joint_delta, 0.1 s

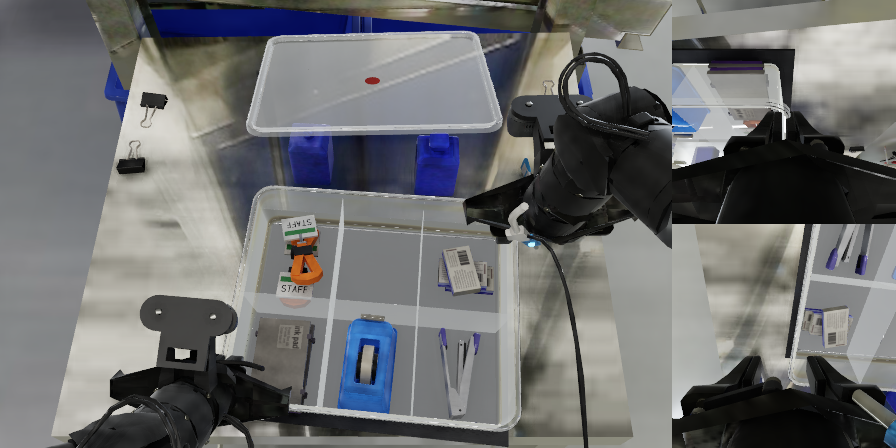R joints 22 98 -74 -3 61 21, 337 -173 99, 18 4 -98, -4 100 3, 45. L joints -64 73 -32 43 44 -88, 199 137 66, 57 -4 -82, 7 100 0, 3. Camera 7 -14 705, 49 6 -87, 4 -100 -5

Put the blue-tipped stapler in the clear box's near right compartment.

R402595347547543370501 L500500500500500500497
